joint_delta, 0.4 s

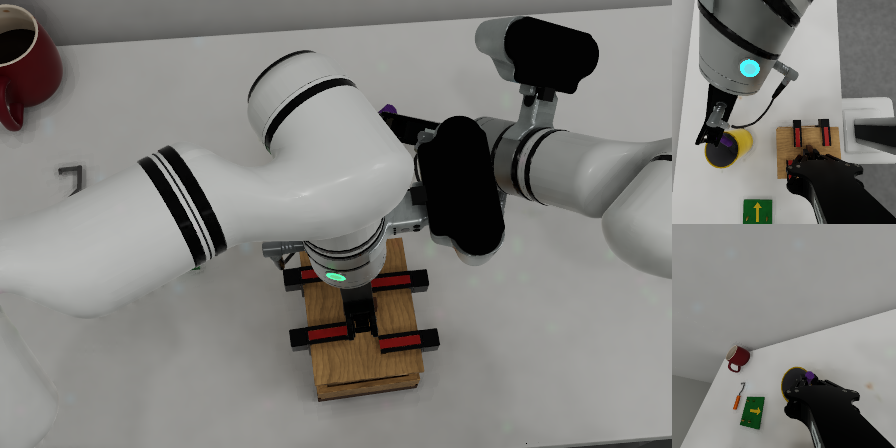R joints 41 101 45 62 50 -17 -132, 496 -49 102, 59 48 -65, 7 -83 -55, 13. L joints -69 -116 -56 -60 -54 82 207, 316 -6 104, 2 -8 -100, -100 -3 -1, 10. Camera 101 35 795, 39 -4 -92, -9 -100 0

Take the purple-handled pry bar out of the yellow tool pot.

R488464544595460421541487 L516507518468495511528524
